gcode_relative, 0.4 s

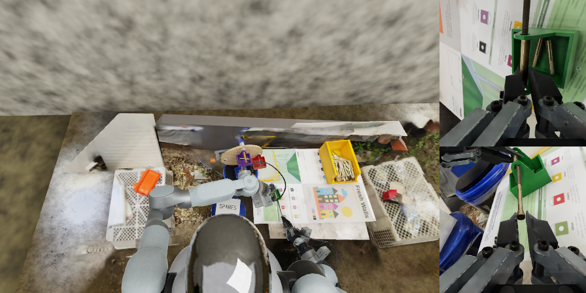R 257 -291 53, 87 38 -32, 14 -81 -57, 8. L 389 -264 50, 12 -56 -82, -15 80 -58, 8. Camera 59 8 1267, 44 1 -90, -1 -100 -2

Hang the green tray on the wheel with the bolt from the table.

T1 G91 G1 X1.9 Y-0.7 Z-1.1 A0.0 B0.0 C0.0 S0.0
T2 G91 G1 X0.0 Y0.0 Z0.0 A0.0 B0.0 C0.0 S0.0
